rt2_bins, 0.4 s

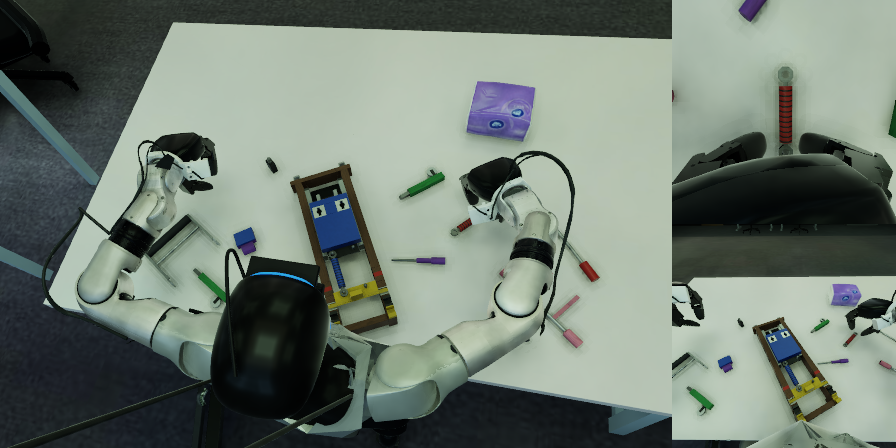R 380 -226 44, -13 13 -98, 71 70 0, 26, tips -29 69 128, -29 103 123, -56 44 53. L 323 276 141, -1 -29 -96, 100 -2 0, 18, tips 22 69 121, 27 99 122, 53 40 49. Camera -98 -164 902, 42 21 -88, 20 -97 -14

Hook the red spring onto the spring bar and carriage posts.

0 127 127 122 128 128 128 165 128 128 128 128 128 128 128 128 128 128 128 128 128 128 128 191 128 128 128 128 128 128 128 128 128
